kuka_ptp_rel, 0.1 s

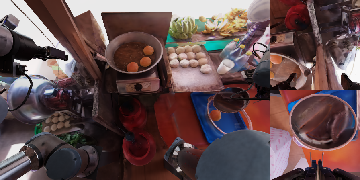R joints 55 -96 114 -112 -115 58, 374 -544 232, -20 -40 -90, 98 -10 -18, 6. L joints 71 -127 112 -103 -82 -16, 373 355 427, 50 -3 -87, 1 100 -3, 88. Camera 85 -12 759, 46 10 -88, 11 -99 -5

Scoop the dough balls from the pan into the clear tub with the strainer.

R: PTP_REL {A1 0.89, A2 0.75, A3 -1.41, A4 0.72, A5 0.54, A6 -0.53}
R: GRIP(0.0)
